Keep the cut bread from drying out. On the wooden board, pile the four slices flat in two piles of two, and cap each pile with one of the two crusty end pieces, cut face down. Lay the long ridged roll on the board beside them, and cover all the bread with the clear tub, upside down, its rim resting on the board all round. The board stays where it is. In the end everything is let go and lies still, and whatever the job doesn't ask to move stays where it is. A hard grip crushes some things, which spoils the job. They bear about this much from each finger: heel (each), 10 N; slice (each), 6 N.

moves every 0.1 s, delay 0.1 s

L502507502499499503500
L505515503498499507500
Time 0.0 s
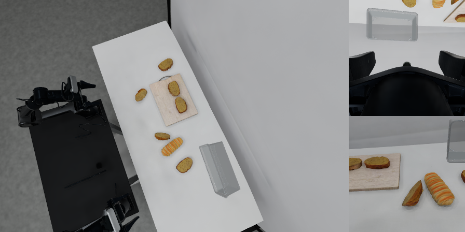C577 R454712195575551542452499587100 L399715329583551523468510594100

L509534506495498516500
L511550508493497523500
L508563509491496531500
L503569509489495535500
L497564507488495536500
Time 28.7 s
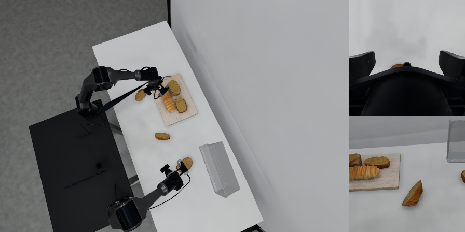C577 R497772221490599495435498576100 L465771358489599506567503575079

R551528531504497493500
R544529527504497494500
R530530519503498495500
R520531513502499497500
R510531507
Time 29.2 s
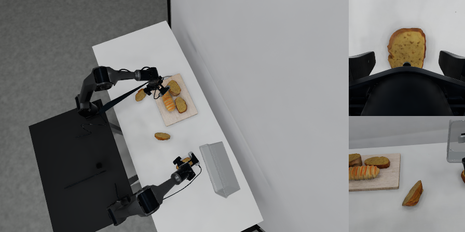C577 R515785232498600499432499573100 L465771358489599506567503575079

R505530503
R503524502
R502519502
R502512502
R502507502
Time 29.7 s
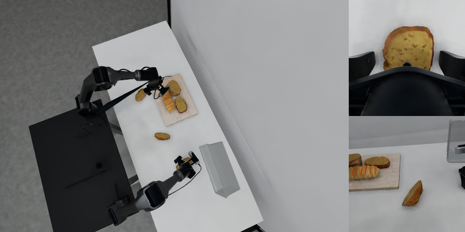C577 R516796233498600499431500573100 L465771358489599506567503575079

R502504501
R501504501
R500504500
R499504500
R499504500
R499504500
R499503500
R499503500
R499503500
R499503499
R499503499
R499503499
R499503499
R499501499
R499498499
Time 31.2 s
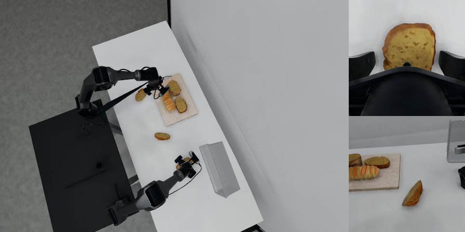C577 R517796233500600500431500572100 L465771358489599506567503575079

R499498499500501500468
R499499499500501500468
R498499499500501500481
R497499498
R497499498
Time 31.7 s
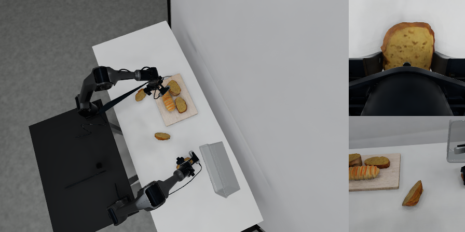C577 R518796234500600500431500572070 L465771358489599506567503575079

R498499498
R498499498
R497495498
R497491498
R498482500499499501500
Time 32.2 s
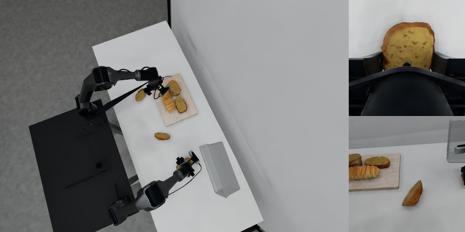C577 R517796233500600500431500572070 L465771358489599506567503575079

R500472502499497501500
R501466508500489500500
R503463514500482499500
R504470523500469498500
R503477529500461498500
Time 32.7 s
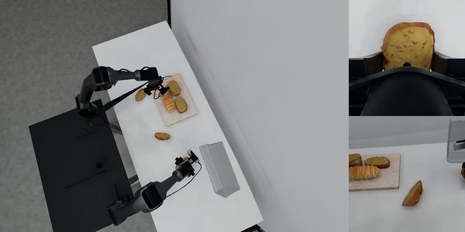C577 R516790235498600499423499564070 L465771358489599506567503575079

R502483533500455498500
R501488534500453499500
R499492530499456500500
R498493527499460500500
R498493520499470500500
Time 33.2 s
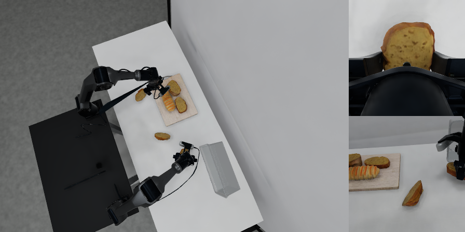C577 R516786247499600500401499511070 L465771358489599506567503575079

R500493515500478499500
R501493509500488499500
R502493505500493499500
R503493503500497499500
R503493503
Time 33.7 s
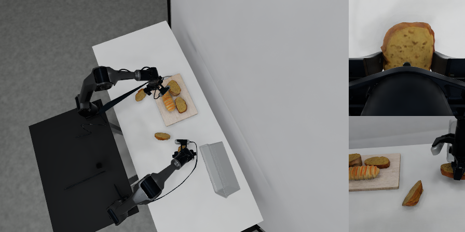C577 R515786251499600500401499488070 L465771358489599506567503575079

R503493503
R503493503
R502494502
R501496501
R501497501
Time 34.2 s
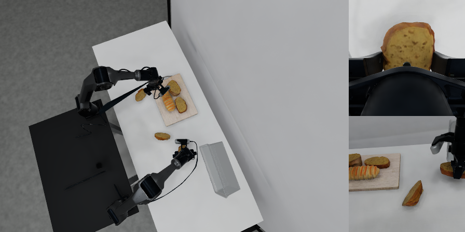C577 R515785252499600500401499487070 L465771358489599506567503575079

R501497501
R501498501
hold
hold
R500499503500496500500
R499499506500492500500
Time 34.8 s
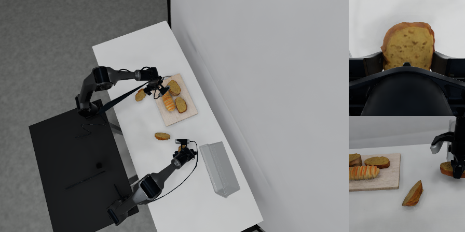C577 R516785252499600499401499486070 L465771358489599506567503575079

R497499513500482500500
R496501518499474500500
R494504523499466500500
R492507525499462500500
R492513521499467501500
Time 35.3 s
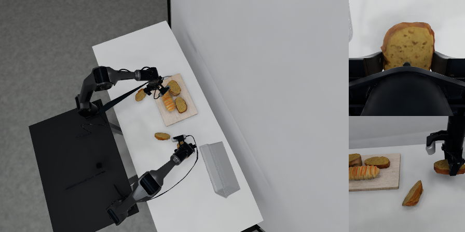C577 R515784259501600501410501456070 L465771358489599506567503575079

R493517517499473501500
R495523509499484501500
R497527504499492501500
R499526501
R500524501
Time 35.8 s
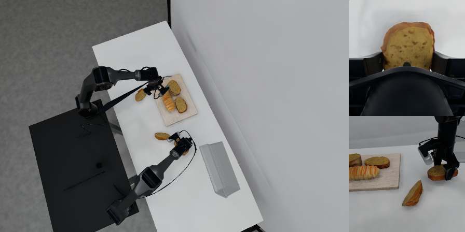C577 R513790264499600499427499432070 L465771358489599506567503575079

R501517502
R501513502
R501509501
R501506501
R501505501
